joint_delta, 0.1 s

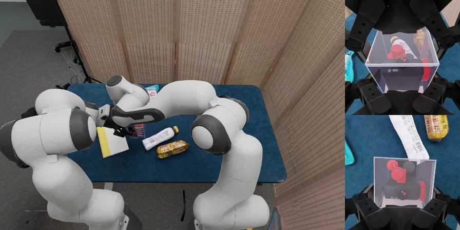R joints 1 27 49 -108 -28 119 101, 436 166 180, 1 -10 -100, -99 -12 0, 85. L joints -2 5 16 -144 -65 114 101, 433 179 151, 8 -82 -57, -99 -10 0, 78. Camera -140 -45 1110, 57 1 -82, 3 -100 1

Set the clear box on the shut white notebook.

R423443520428528533456501 L507501503503506497504460
